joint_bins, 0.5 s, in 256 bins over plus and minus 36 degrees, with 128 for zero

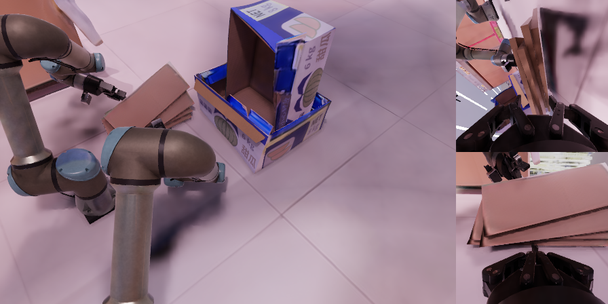R joints 137 -39 98 -195 -58 -207, 313 440 23, 2 81 -59, 100 -2 0, 0. L joints 150 -64 109 -78 -153 89, 301 613 140, 58 -77 -25, 25 47 -85, 69. Camera -6 -471 1009, 40 50 -76, 78 -62 0

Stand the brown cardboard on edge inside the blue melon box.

128 128 128 128 128 128 0 128 123 142 102 126 102 199
